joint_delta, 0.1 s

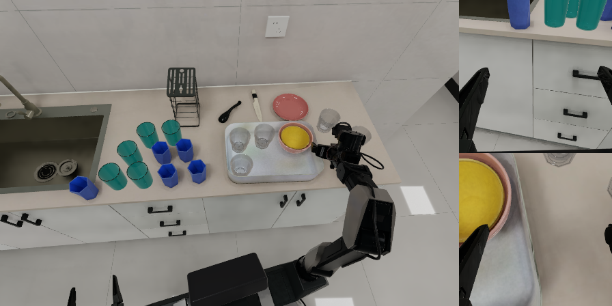R joints -27 92 -61 6 1 -2, 360 -519 120, 72 -33 -61, -41 -91 1, 105. L joints 0 0 0 -1 1 0, 126 341 86, 100 1 -2, 1 -100 1, 106. Camera -3 -3 869, 49 -16 -85, -28 -96 2

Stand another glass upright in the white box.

R458527478489502499501
